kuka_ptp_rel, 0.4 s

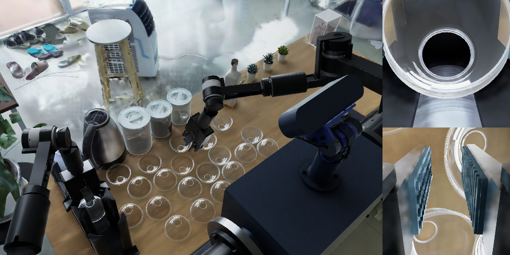R joints -15 78 -66 60 69 -33, 543 -123 70, 36 1 -93, 93 3 36, 19. L joints 3 54 -67 93 -88 -28, 504 320 132, 2 2 -100, 6 100 3, 74. Camera -120 393 1114, 53 -42 -74, -62 -79 0

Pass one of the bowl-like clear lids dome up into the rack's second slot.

R: PTP_REL {A1 -0.71, A2 0.43, A3 1.17, A4 -0.41, A5 -0.72, A6 -0.44}
R: GRIP(19.9)
L: PTP_REL {A1 2.56, A2 0.37, A3 0.80, A4 1.30, A5 2.21, A6 0.29}
L: GRIP(73.7)
